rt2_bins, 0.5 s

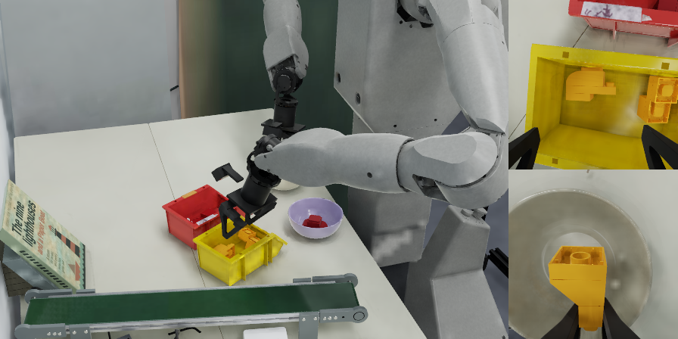R 254 -143 63, 15 19 -97, 79 -62 0, 16. L 460 192 108, 32 -19 -93, -79 -59 -15, 82. Camera 797 1475 1054, -24 -82 -52, -96 28 0

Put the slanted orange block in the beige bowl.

0 127 127 113 128 128 128 255 132 125 114 134 135 130 22
